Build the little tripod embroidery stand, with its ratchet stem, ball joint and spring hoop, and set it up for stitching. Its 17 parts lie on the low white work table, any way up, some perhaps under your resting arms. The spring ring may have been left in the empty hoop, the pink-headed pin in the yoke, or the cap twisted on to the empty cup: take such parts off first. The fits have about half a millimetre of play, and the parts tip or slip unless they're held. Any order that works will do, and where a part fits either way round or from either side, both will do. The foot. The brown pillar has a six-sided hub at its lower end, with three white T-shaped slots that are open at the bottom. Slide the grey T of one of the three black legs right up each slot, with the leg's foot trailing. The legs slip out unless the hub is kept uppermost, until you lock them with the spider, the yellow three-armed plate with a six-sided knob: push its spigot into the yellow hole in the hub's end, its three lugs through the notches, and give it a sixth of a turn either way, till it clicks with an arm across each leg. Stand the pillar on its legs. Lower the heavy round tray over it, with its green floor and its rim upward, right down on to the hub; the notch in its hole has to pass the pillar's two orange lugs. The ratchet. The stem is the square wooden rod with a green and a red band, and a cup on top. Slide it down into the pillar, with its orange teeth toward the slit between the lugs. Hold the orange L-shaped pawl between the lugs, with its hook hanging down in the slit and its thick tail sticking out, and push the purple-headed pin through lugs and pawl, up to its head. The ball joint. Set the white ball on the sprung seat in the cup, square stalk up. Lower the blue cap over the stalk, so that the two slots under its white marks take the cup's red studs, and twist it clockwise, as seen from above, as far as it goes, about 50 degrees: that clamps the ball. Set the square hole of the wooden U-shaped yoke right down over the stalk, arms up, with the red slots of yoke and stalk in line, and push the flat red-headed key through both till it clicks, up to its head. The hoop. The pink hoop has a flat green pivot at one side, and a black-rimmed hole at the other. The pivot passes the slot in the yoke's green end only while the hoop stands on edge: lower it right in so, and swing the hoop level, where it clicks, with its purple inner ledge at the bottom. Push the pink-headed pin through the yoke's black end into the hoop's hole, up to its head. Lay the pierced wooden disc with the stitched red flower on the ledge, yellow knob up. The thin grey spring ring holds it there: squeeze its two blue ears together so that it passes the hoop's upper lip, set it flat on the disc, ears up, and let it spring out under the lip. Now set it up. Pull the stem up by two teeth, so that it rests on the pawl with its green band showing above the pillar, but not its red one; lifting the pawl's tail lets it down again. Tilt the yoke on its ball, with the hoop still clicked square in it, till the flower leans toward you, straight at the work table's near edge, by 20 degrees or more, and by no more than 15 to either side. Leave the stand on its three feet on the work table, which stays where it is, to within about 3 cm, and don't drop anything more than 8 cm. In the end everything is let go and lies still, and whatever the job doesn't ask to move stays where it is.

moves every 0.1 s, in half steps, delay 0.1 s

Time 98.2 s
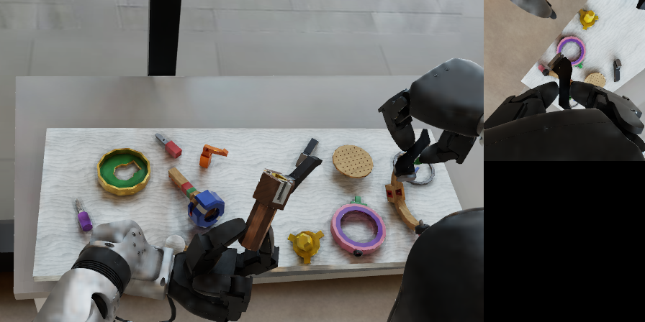C551 R564632367505600501421503561012e610595319 L520647342539408507591539510022e476645309

R444466501514466477491
R444466501514466477491
R444466503514466477491
R444468503514466477491
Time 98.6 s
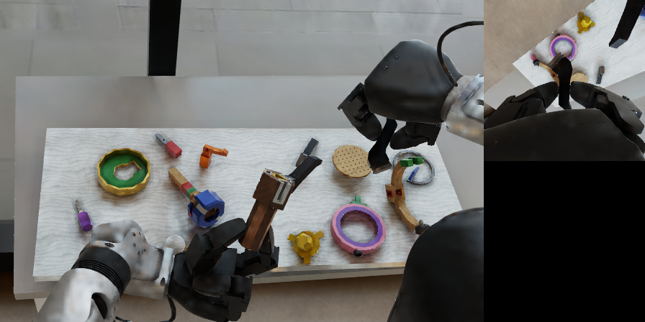C551 R553627366518598512410511541012e603591323 L520647342539408507591539510022e476645309

R444468503516468477491
R444468503516468477491
R444470503516468477491
R444470503514468477491
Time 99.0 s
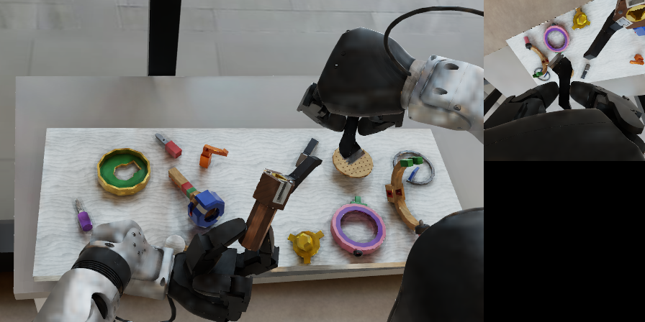C551 R542624366528593525405522521012e593588326 L520647342539408507591539510022e476645309

R444472501514468477491
R444472501516468477491
R444476499516470477491
R444476499516470479491
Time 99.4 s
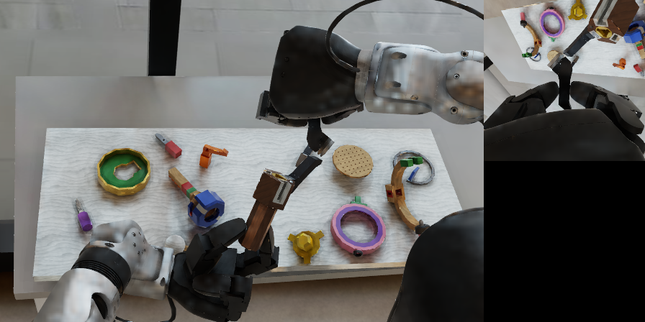C551 R530621364533585540407536502012e583586328 L520647342539408507591539510022e476645309

R466482503509482487491
R472484501509486491491
R470488499509486491491
R466490497509484489491
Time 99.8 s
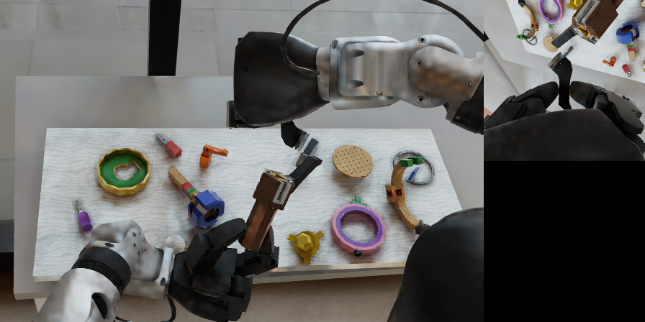C551 R522620363535580549411544491012e575586328 L520647342539408507591539510022e476645309

R478488500509490493491
R488492501507494495491
R492498497
R492502497504498498491
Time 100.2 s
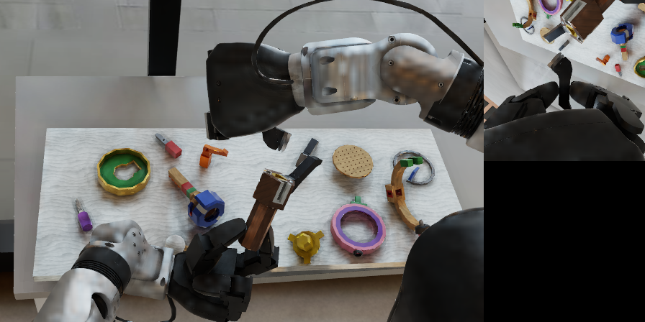C551 R518620361535577553414549486012e570586328 L520647342539408507591539510022e476645309

R492502497
R492502495504500498491
R492502495
R496500498502500498491
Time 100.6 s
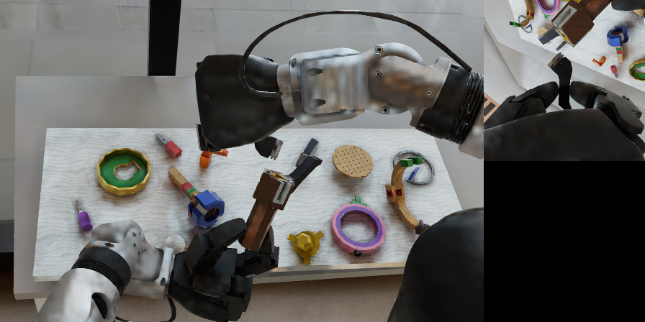C551 R516622360534576555415550485012e569586328 L520647342539408507591539510022e476645309

hold
R504494504
R503492506
R503492506
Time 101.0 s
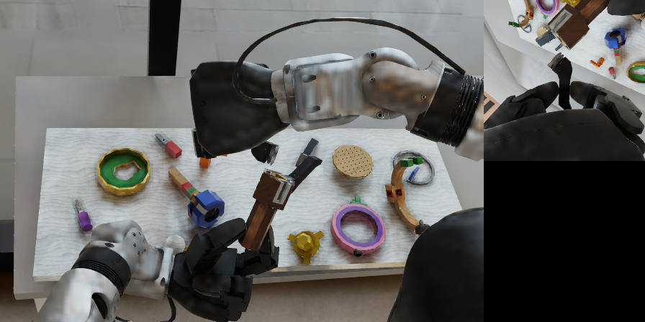C551 R516622359534576555415550484012e568586327 L520647342539408507591539510022e476645309

R503494506
R504498504
R504500504
hold
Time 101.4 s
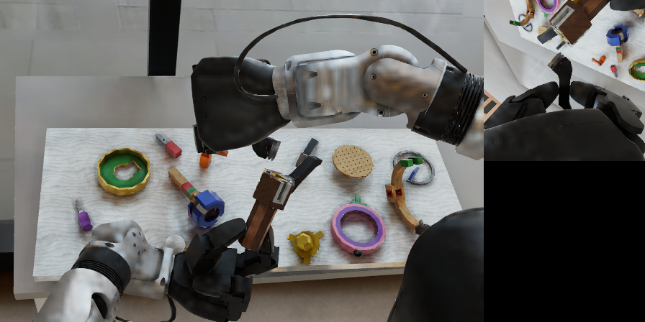C551 R516622360535575556415550485012e568586327 L520647342539408507591539510022e476645309

hold
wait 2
R502504498506500505491
R502508498509502507491
R501512494510500505491
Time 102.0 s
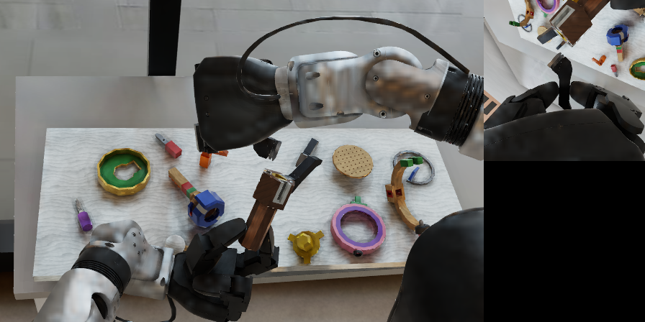C551 R517622360534575557414549487012e569586327 L520647342539408507591539510022e476645309

R497514492
R495510491
R495510493
R496506498
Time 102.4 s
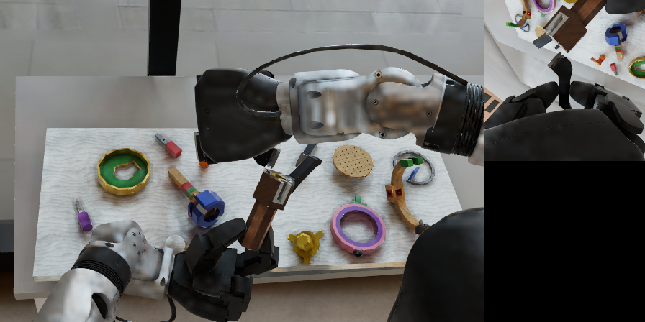C551 R516624359533574558413548488012e570585327 L520647342539408507591539510022e476645309

R498504498
hold
hold
hold
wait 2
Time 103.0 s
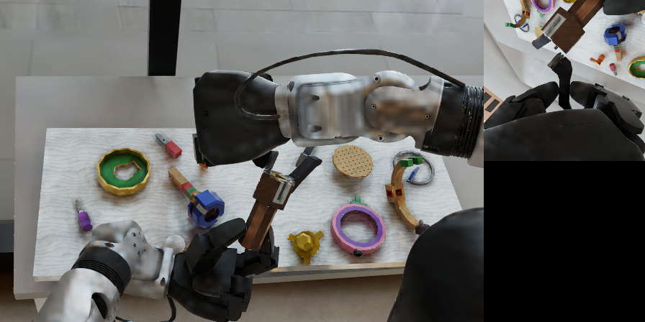C551 R516624359533574559413548488012e570585327 L520647342539408507591539510022e476645309

R500502500
hold
R498504498
R498506498
R498508496
R498508498
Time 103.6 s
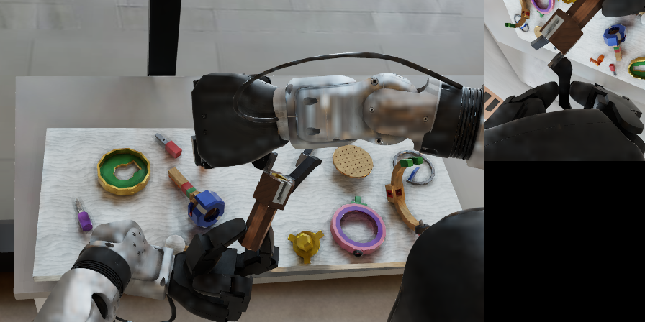C551 R516625358533574559413548488012e570586327 L520647342539408507591539510022e476645309

R498508496
R498508496
R498506498
hold
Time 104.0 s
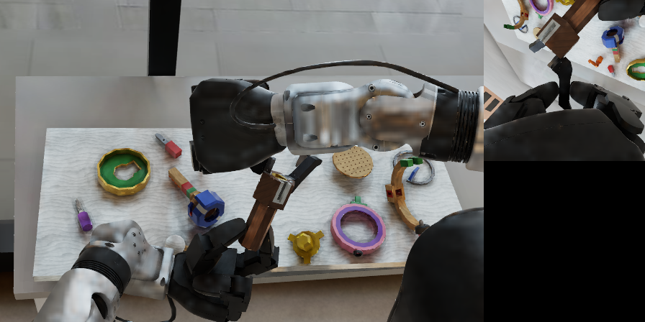C551 R515626358533574559413548488012e570586328 L520647342539408507591539510022e476645309

hold
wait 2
R498506498
R497510494
R497510494
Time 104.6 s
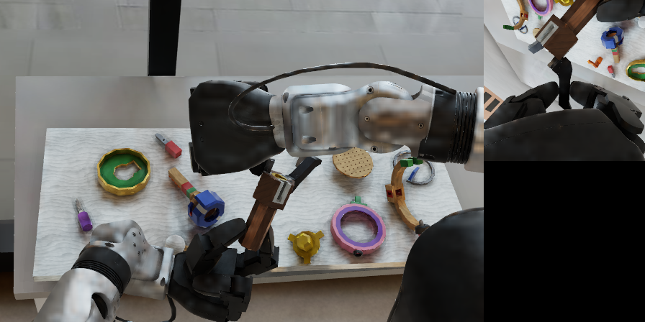C551 R515627357533574559413548488012e570586328 L520647342539408507591539510022e476645309

R497510492
R497512492
R497510492
R497508494
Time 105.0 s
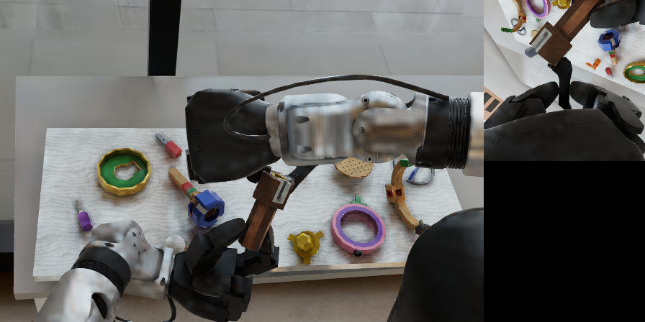C551 R514628356533574559413548488012e569586328 L520647342539408507591539510022e476645309

R499508494
R498506496
R498506496
R498504496
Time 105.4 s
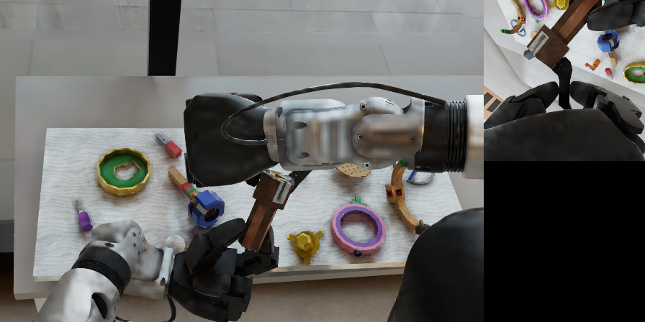C551 R514629356533574559413548489012e569586328 L520647342539408507591539510022e476645309

R498504496
R498504496
R498504496
R498504496
R498504496
R498504496
R498504496
R500502496
R500502498
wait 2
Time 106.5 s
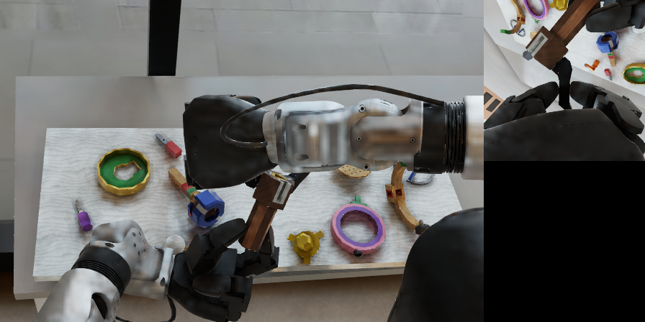C551 R514629356533574559413548488012e569586328 L520647342539408507591539510022e476645309

hold
R500500502500500500524
R500498502500502500524
R496490496502502500517
R495474493504504502513
R490462483504504504510
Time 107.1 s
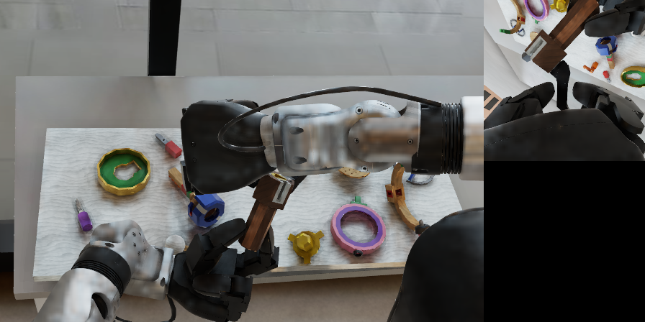C551 R514629354533573560414549487024e568586327 L520647342539408507591539510022e476645309

R486458477502504502508
R489470485500504502507 L484510503500494500490
R494482495500502502506 L467520505498490500490
R500490502500502502505 L443520507496478500490
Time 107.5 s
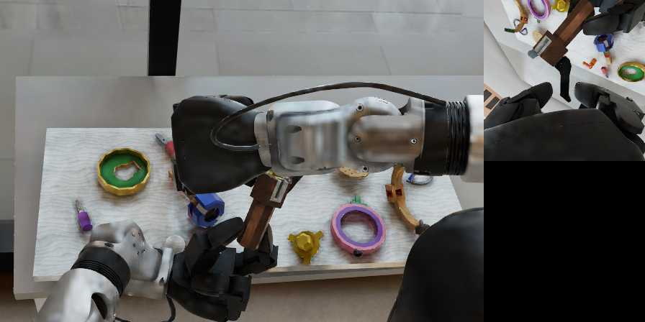C551 R512625351533573560414549487027e567584325 L518647343537407508592537512022e475645308

R502492502502502502505 L427514509496470502490
R502492504502504502505 L439506508496472500490
R502492504502504502505 L439490508500472500490
R500492504502504502505 L433478508498468498490
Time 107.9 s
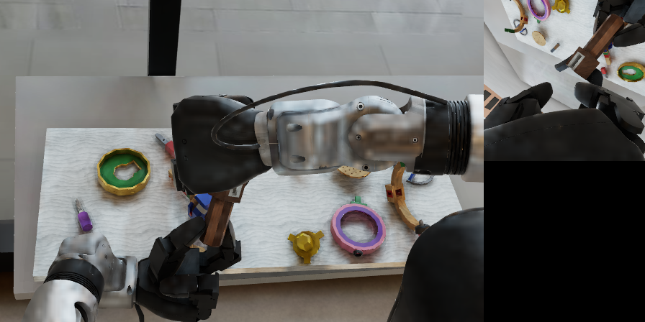C551 R512624351533573559414549488027e567584325 L508649344536408516589539525022e472643304

R500494504502502502505 L435476506500470498490
R500496502502502502505 L439468504500470498490
R500498500500500500505 L438462500502470502490
R500498500500500500505 L440462499502470502490
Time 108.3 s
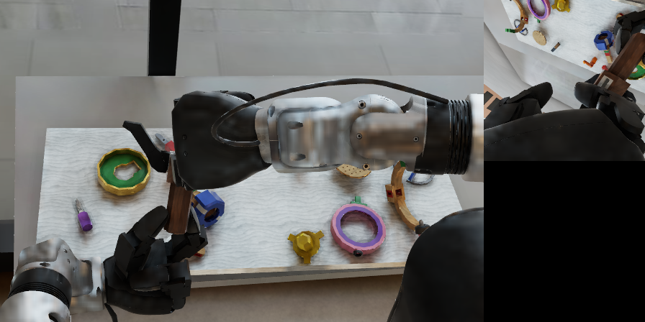C551 R512624351533573560413548489027e567584325 L496644344532408522582539542022e469640299

R502500500500500500505 L446460497502474500490e485486466
R500500500500500500505 L448460497504476500490e489488467
R500500500500500500505 L462468499504484502490
R500500500500500500505 L480482500502492502490
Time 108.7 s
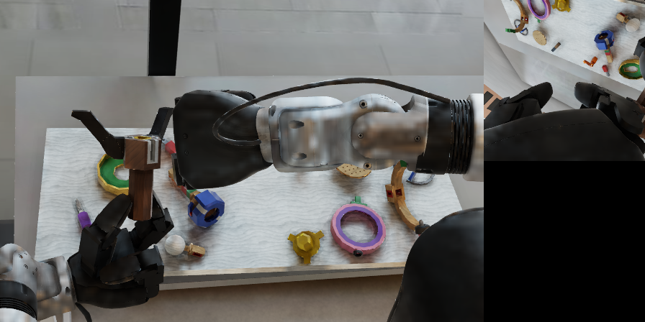C551 R512623351533573560413548489027e568584325 L487638344530408524576538553022e466637294

R507504507499508506495 L492496499
R517508512501516514495 L494500499
R531528529500524520500 L494500499
R540544542500528522500 L494500499
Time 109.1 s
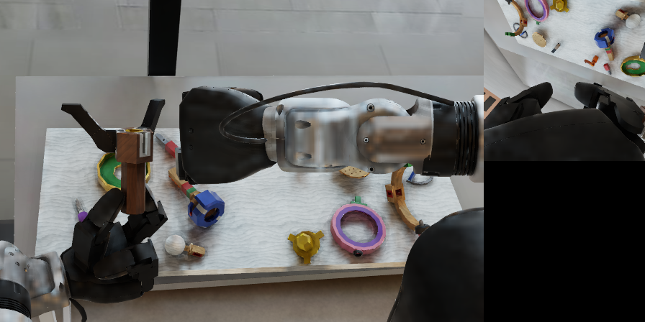C551 R514625353532576557409542496026e570584326 L487637344529408525575538553022e466637293

R531540537501522516500 L496500500
R531538539505520516500 Le504512496
R534542545505520516500 Le504514496
R536542545503520516500
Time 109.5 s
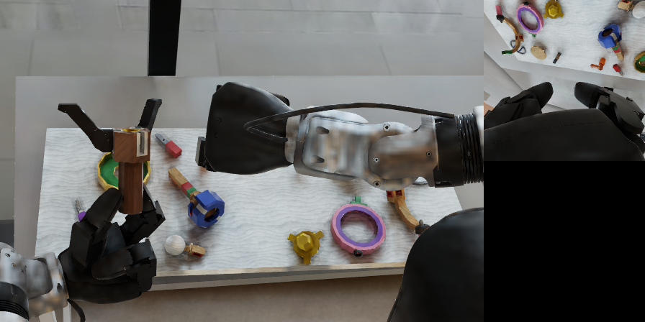C551 R521633361532580550406532510026e574589330 L486637344528408525575538554022e466637293

R534542545505518516500
R534546547505518516500
R534548547505518516500
R534546549505518516500
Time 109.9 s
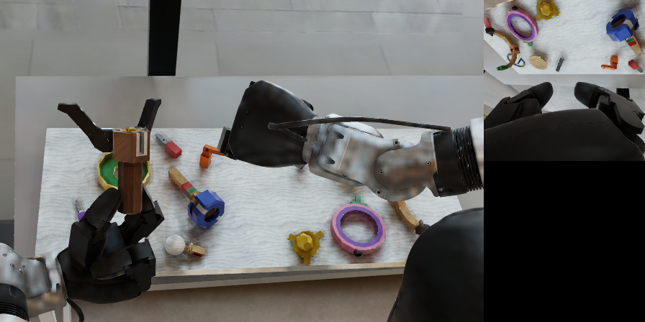C551 R527642369530583546405522522026e577596335 L486637344530408526575539554022e466638293

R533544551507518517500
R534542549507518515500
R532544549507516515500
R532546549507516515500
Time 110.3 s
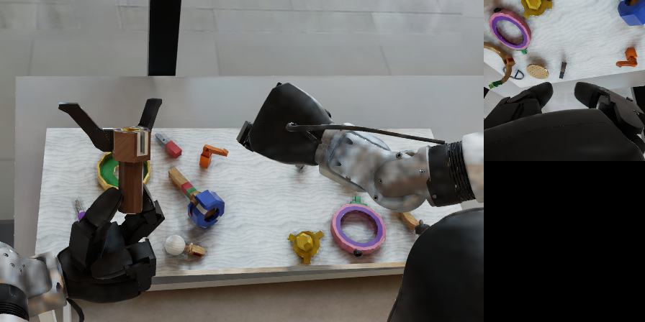C551 R534651377528586543407513535026e580604338 L486637344530408525575539554022e466638293

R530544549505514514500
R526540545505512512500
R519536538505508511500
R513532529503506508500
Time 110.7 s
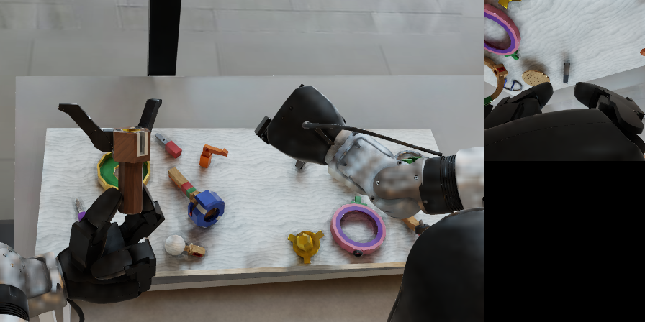C551 R540660385525588541411505544026e582613340 L486637344529408525575539554022e466638293

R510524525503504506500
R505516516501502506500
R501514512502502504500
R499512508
